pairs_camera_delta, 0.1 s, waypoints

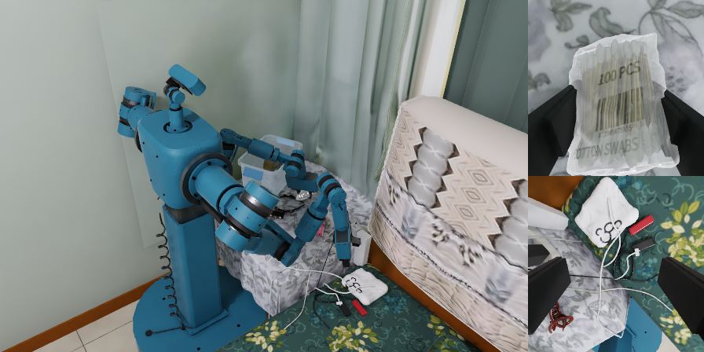R 286 276 1625, 21 72 66, -10 69 -72, 72. L 191 87 2159, 17 58 80, 94 14 -31, 46. Camera 1314, 0 -83 -56

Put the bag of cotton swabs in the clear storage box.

R: position x=+0 y=+0 z=+0 rotation rx=+0.1 ry=+0.0 rz=+0.0 | L: position x=+1 y=-33 z=-27 rotation rx=-0.3 ry=-0.2 rz=-0.4 grip=-46
